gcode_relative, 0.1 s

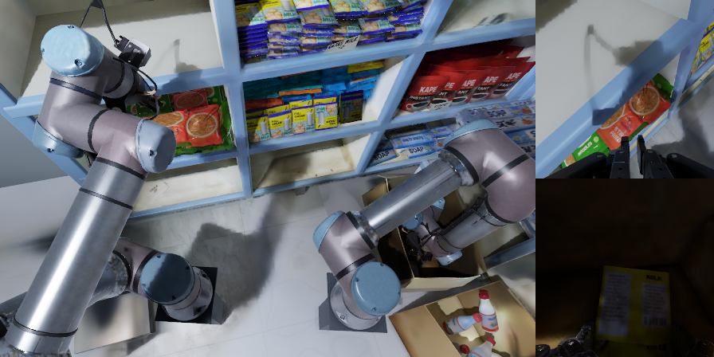R 194 -547 32, -58 11 -81, 6 99 9, 87. L 375 316 751, 47 1 -88, -43 -87 -24, 12. Camera -155 -2 1346, 48 3 -87, 5 -100 0

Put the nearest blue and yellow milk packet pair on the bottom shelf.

T1 G91 G1 X0.0 Y0.0 Z0.0 A0.0 B0.0 C0.0 S87.6
T2 G91 G1 X0.0 Y0.0 Z0.0 A0.0 B0.0 C0.0 S11.4
